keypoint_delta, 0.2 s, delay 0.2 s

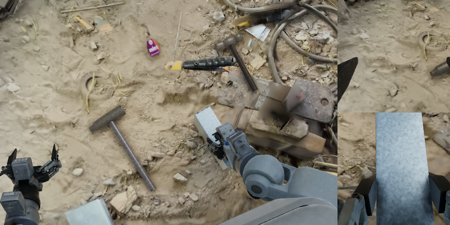R 144 1229 206, -27 84 47, 86 -1 51, 54. L -357 1096 152, -10 55 83, 99 0 12, 101. Camera 1332, 0 98 22, 100 0 0

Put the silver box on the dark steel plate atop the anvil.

R507403516518498509443499475
